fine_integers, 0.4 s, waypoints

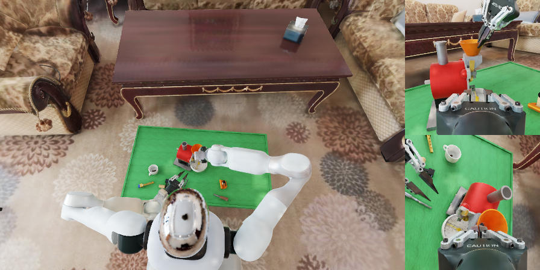R 489 10 437, 38 35 -86, 89 11 44, 4. L 395 76 364, 83 -48 -28, -51 -86 -4, 25. Camera -85 -34 1651, 51 2 -86, 8 -100 2
48937,991,43654,18798,22836,8095,374,39469,7618,36427,22106,-6402,16816,2509

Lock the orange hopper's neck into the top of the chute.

48870,1583,43636,20883,19875,7571,0,39471,7626,36416,22104,-6411,16809,2554
